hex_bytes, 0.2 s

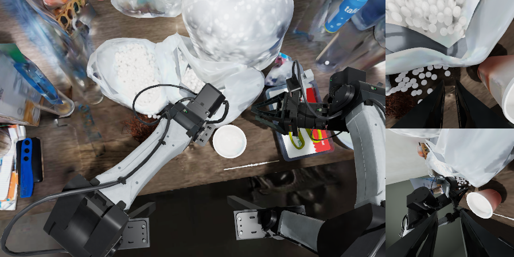R 162 569 149, -88 45 18, 40 88 -25, 42. L 15 715 141, 12 98 15, 85 -2 -52, 22. Camera 762, 1 98 19, 100 -1 0

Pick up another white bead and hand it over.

8008008008008008009137FF7FE7FA800800800C6C
